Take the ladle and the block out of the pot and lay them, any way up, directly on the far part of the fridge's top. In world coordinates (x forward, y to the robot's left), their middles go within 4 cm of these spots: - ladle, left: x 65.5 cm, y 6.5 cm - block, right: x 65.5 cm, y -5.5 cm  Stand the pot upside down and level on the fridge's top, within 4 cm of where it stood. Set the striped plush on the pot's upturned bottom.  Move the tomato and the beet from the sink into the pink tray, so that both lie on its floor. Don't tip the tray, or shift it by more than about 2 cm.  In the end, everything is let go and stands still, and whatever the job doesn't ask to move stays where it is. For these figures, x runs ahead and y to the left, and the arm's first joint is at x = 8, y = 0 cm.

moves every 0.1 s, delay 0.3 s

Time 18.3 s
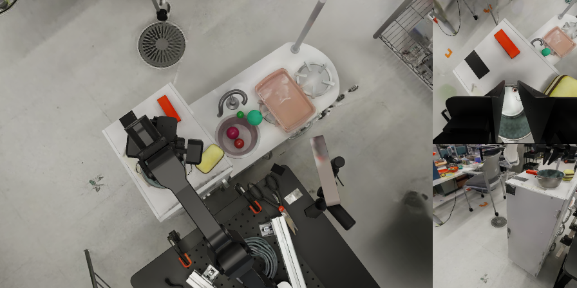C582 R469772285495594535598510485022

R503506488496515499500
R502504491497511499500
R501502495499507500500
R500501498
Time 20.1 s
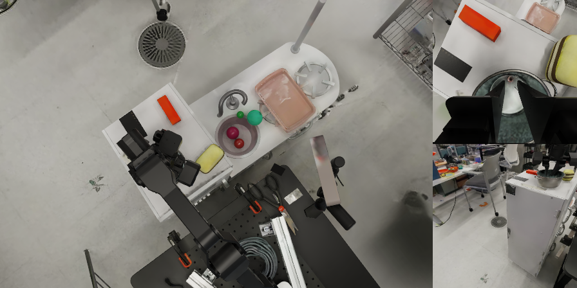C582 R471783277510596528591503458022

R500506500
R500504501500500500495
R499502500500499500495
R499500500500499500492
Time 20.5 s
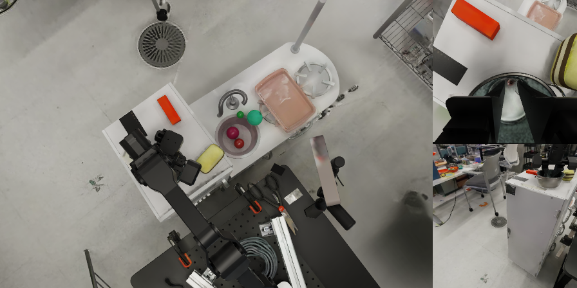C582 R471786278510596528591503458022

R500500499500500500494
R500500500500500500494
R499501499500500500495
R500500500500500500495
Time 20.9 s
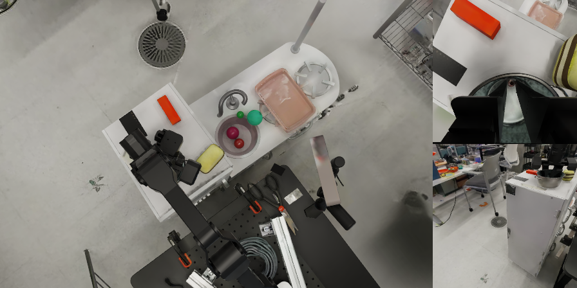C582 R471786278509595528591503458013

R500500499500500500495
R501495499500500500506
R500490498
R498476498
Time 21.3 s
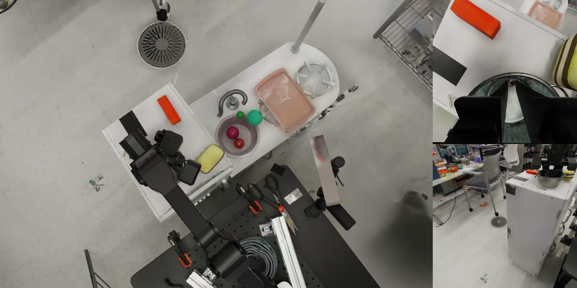C582 R471786278509595528591503458011

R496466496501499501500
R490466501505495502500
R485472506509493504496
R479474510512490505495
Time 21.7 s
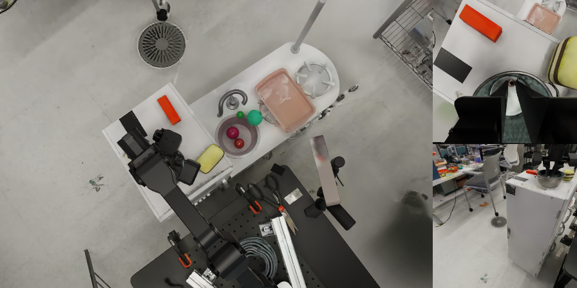C582 R470778277509595528591503459003

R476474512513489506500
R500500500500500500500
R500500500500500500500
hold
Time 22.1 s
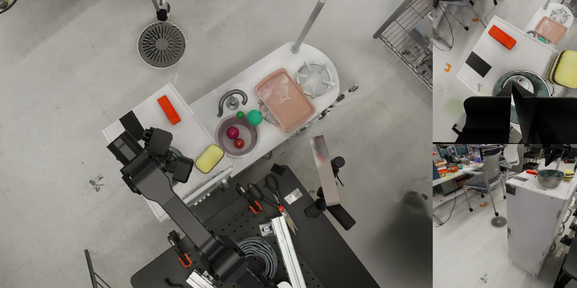C582 R462768280498591542595515472000

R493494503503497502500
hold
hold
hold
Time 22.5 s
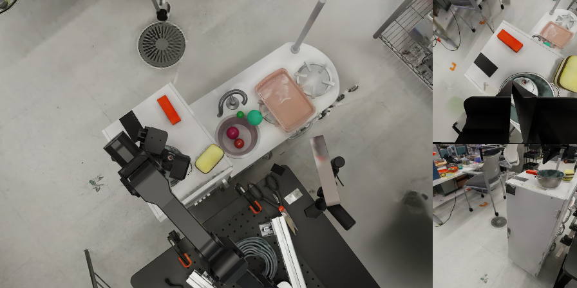C582 R462768280498591542595515473000

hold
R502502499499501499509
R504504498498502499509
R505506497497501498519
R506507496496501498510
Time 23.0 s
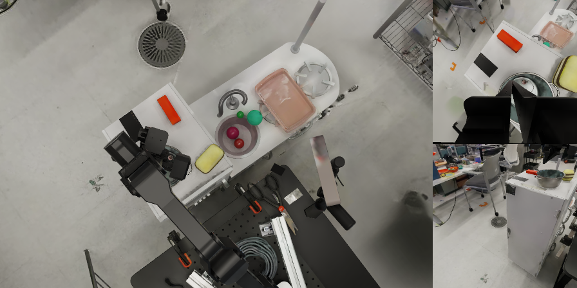C582 R462768280498591542595515472000

R505507496496501498507
R505506497497502498500
R504505497497502499500
R503503498
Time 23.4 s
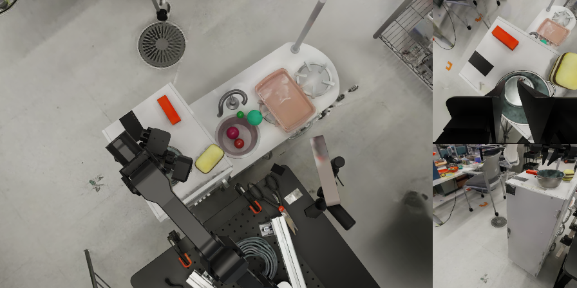C582 R464769279501592538595512470021

R503503498498501499500
R503504498
R503503498498501499500
R502504498
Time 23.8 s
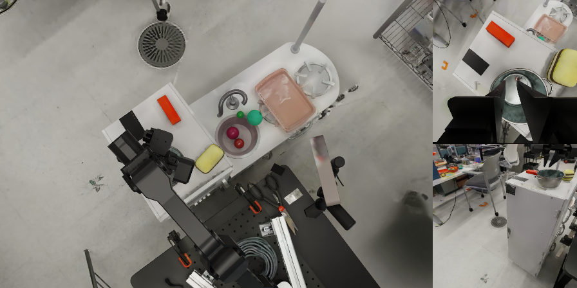C582 R466771278503594535594509468020

R503503499498501499500
R503503498
R503503498498500499500
R502504498
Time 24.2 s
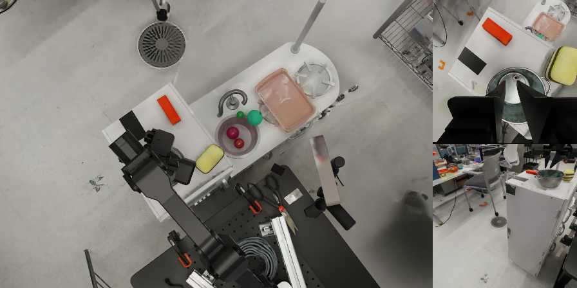C582 R467772277505594533594507467020

R502503498498501499500
R502502499
R501501499
R502502499499500499500
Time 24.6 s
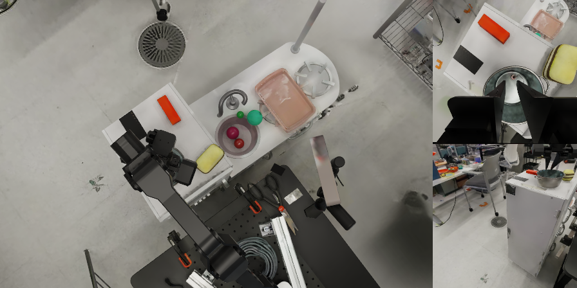C582 R468774276506595530594505466020

R503503498498501499500
R502502499
hold
hold
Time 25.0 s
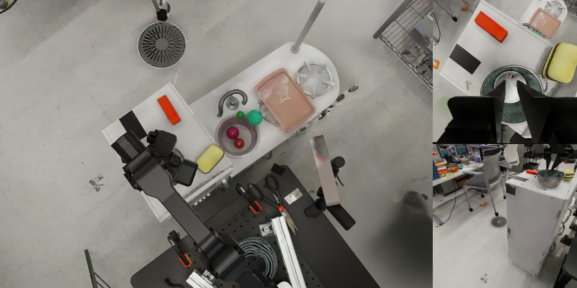C582 R469774275508596528594503465020

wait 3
R501503500500501500500
R501505500500503500500
R501507501500506501500
R501509501500508501500
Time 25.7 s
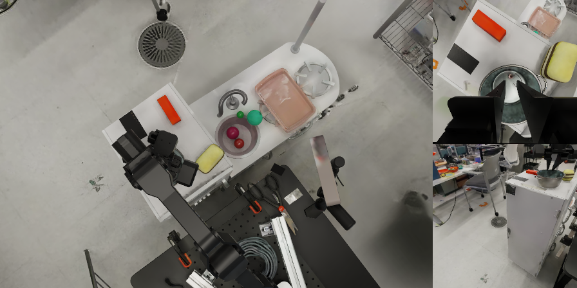C582 R469775275508596528593503464020

R501509500500508501500
R501508501500505500500
R501507501
R500507501501501500500
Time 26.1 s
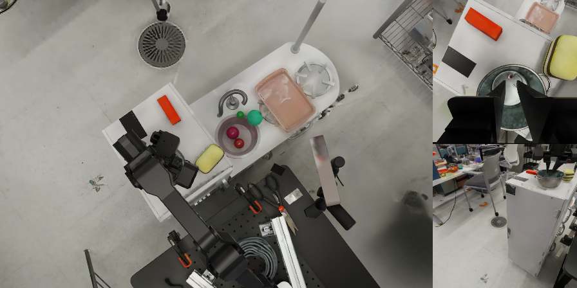C582 R469778275509596527590504457020

R500507501501502501500
R501505502
R501504501
R500504501500501500500
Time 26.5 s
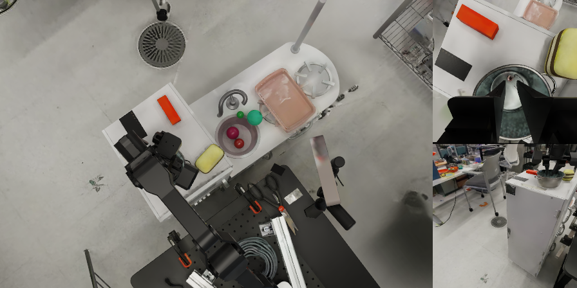C582 R470781275510596527588504453020

R500503501
R501502501
R500503501
R500503500
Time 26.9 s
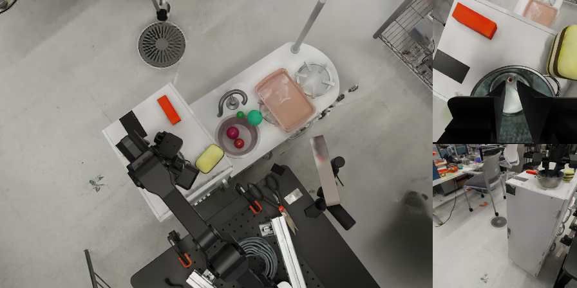C582 R470783276510596527587504452020

R501503501
R500504501
R500503501
R500503501
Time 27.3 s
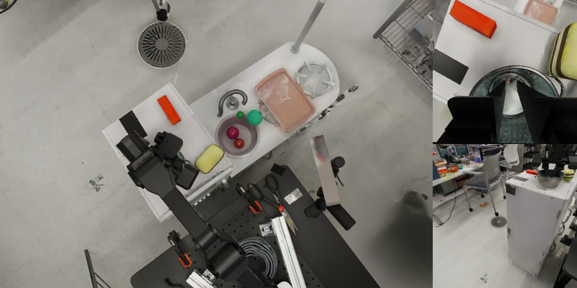C582 R470785276510596527587504452020

R500504500
R500504501
R500504501
R500502501500501500495
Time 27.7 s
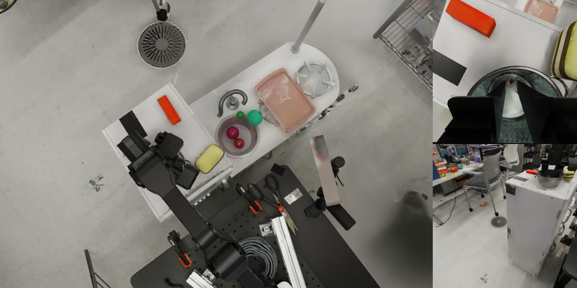C582 R470786276510596527587505451020

R500500500500501500495
R500499500501500500493
R500500500500500500494
R500500501500500500495
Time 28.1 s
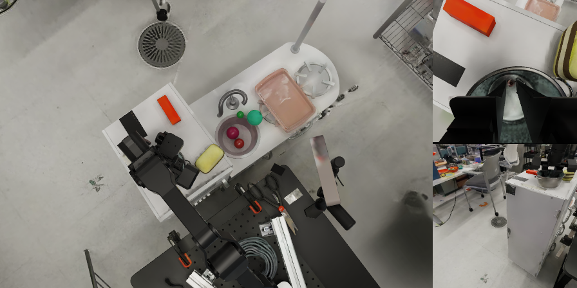C582 R470787276510596527587504451016

R500500501500500500495
R500499500500500500495
R500500500500500500495
R500500500500500500506
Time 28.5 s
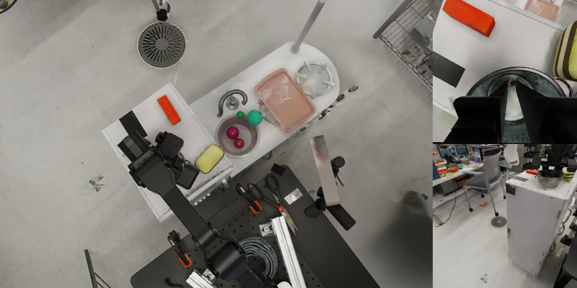C582 R470787276510596527587504451012

hold
hold
hold
R500494499
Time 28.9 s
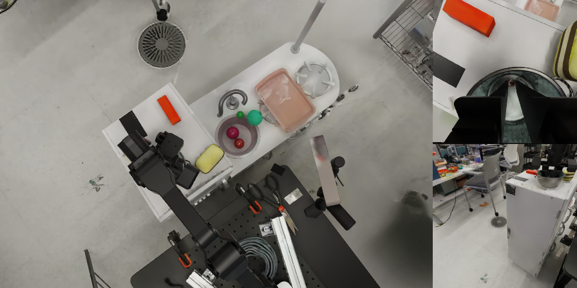C582 R470787276510596527587504451012

R499489498
R498476498502500501500
R496466496503499501500
R490466501506496502500
R484469507509492504500
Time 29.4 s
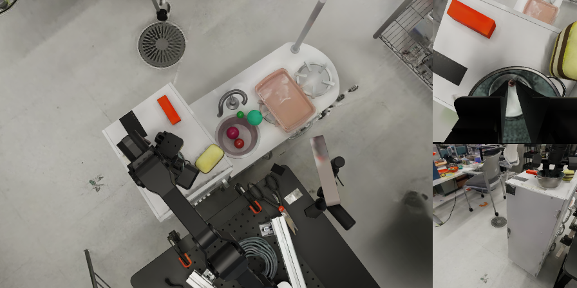C582 R470784276510596527587504451012

R479473512512490506500
R477473513514489506500
R479476512513490506500
R482480511511491504500
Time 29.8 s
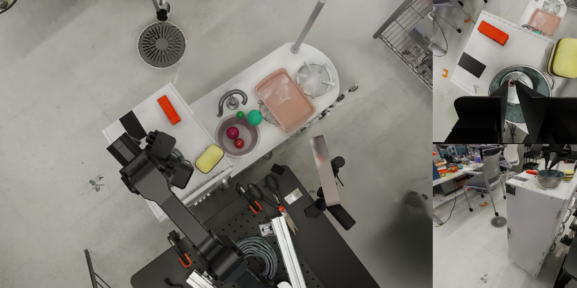C582 R465772277504593536590512458012

R488486508508494503500
R493490505505496502500
R497496502502498501500
hold
